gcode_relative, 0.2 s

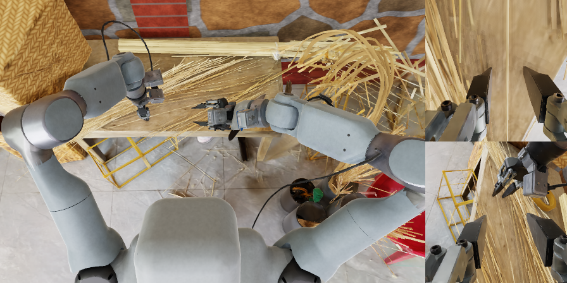R 449 14 601, 26 80 -54, 84 9 53, 41. L 526 197 436, 0 0 -100, -96 -28 0, 30. Camera -8 -36 1572, 35 0 -93, -2 -100 -1

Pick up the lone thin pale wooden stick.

T1 G91 G1 X0.0 Y0.0 Z0.0 A0.0 B0.0 C0.0 S39.6
T2 G91 G1 X0.0 Y0.2 Z-4.6 A0.0 B0.0 C0.0 S29.8
